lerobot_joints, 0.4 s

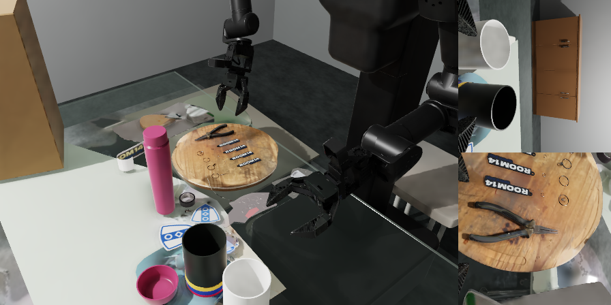R joints 3 -86 73 -111 -85 -15 -11, 179 -370 67, 41 21 -88, 5 -98 -21, 95. L joints 19 8 1 -107 7 9 -5, 489 229 198, 95 -12 -28, -12 -99 3, 95. Camera 935 690 872, -47 -65 -60, -81 59 -1
{"right_j1.pos": 3.4, "right_j2.pos": -86.1, "right_j3.pos": 73.2, "right_j4.pos": -111.0, "right_j5.pos": -84.7, "right_j6.pos": -15.4, "right_j7.pos": -11.5, "right_grip.pos": 100, "left_j1.pos": 18.7, "left_j2.pos": 7.6, "left_j3.pos": 1.0, "left_j4.pos": -106.6, "left_j5.pos": 7.0, "left_j6.pos": 9.4, "left_j7.pos": -5.4, "left_grip.pos": 100}

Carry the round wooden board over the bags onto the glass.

{"right_j1.pos": 3.5, "right_j2.pos": -86.1, "right_j3.pos": 73.3, "right_j4.pos": -111.0, "right_j5.pos": -84.7, "right_j6.pos": -15.5, "right_j7.pos": -11.4, "right_grip.pos": 100, "left_j1.pos": 9.5, "left_j2.pos": 8.1, "left_j3.pos": -10.3, "left_j4.pos": -103.4, "left_j5.pos": 14.2, "left_j6.pos": 19.8, "left_j7.pos": -3.1, "left_grip.pos": 100}
